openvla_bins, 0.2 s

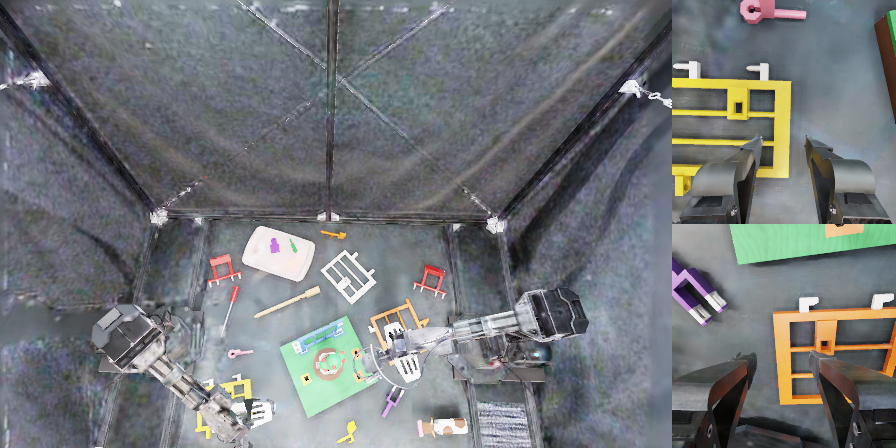R 178 377 1121, -3 45 89, -32 -85 42, 41. L -246 497 1085, -7 19 98, 98 -17 11, 39. Camera 1249, 3 -44 -90

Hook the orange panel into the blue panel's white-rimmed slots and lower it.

128 130 131 130 126 124 162 128 128 128 128 128 128 155
